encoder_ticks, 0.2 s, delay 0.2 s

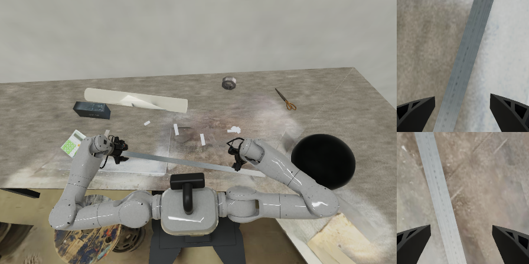R joints -60 19 64 -142 55 59 43, 255 -253 125, 17 14 -97, 89 -44 10, 61. L joints 145 -8 -147 -111 -12 17 -78, 342 367 93, 20 -26 -95, -98 -10 -18, 63. Camera -140 -47 1257, 46 0 -89, -4 -100 -2
1361,2261,2772,431,2674,2719,2542,61,3697,1957,370,783,1906,2247,1164,63

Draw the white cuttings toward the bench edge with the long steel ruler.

580,2509,3372,503,2936,2653,2222,55,3794,2236,427,851,1957,2233,1196,55
